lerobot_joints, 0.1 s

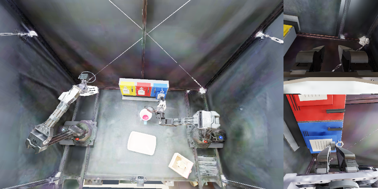R joints -9 14 34 -92 82 47, 271 -151 210, 100 -5 -7, 7 0 100, 16. L joints 63 -31 28 9 72 -34, 253 376 275, 38 -2 -92, -9 99 -6, 30. Camera -177 9 1139, 44 0 -90, 2 -100 1
{"right_j1.pos": -9.2, "right_j2.pos": 13.5, "right_j3.pos": 33.8, "right_j4.pos": -91.9, "right_j5.pos": 82.3, "right_j6.pos": 47.4, "right_grip.pos": 24, "left_j1.pos": 63.3, "left_j2.pos": -31.1, "left_j3.pos": 28.2, "left_j4.pos": 8.8, "left_j5.pos": 71.8, "left_j6.pos": -34.1, "left_grip.pos": 44}

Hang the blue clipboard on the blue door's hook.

{"right_j1.pos": -11.2, "right_j2.pos": 13.7, "right_j3.pos": 33.3, "right_j4.pos": -93.3, "right_j5.pos": 80.9, "right_j6.pos": 47.5, "right_grip.pos": 0, "left_j1.pos": 63.3, "left_j2.pos": -31.1, "left_j3.pos": 28.2, "left_j4.pos": 8.8, "left_j5.pos": 71.8, "left_j6.pos": -34.1, "left_grip.pos": 45}
